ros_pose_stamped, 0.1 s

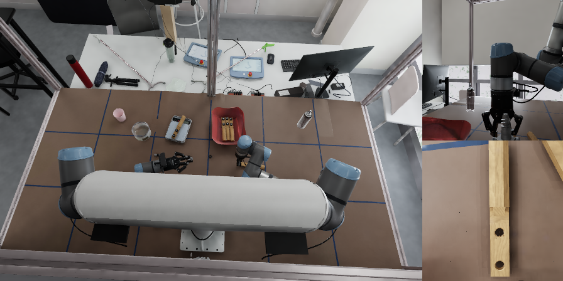R 421 -210 68, 0 0 -100, -99 11 0, 41. L 355 98 223, 25 -97 1, -97 -25 0, 21. Camera -155 -25 1609, 42 0 -91, 4 -100 2
right_pose: {position: {x: 0.4209, y: -0.2097, z: 0.0676}, orientation: {x: -0.665, y: 0.747, z: 0.001, w: 0.001}}
right_gripper: {position: 0.0407}
left_pose: {position: {x: 0.3553, y: 0.0983, z: 0.2230}, orientation: {x: 0.558, y: -0.431, z: 0.562, w: 0.432}}
left_gripper: {position: 0.0207}

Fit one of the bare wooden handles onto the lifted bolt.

right_pose: {position: {x: 0.4197, y: -0.2199, z: 0.0310}, orientation: {x: -0.666, y: 0.746, z: 0.001, w: 0.001}}
right_gripper: {position: 0.0401}
left_gripper: {position: 0.0000}
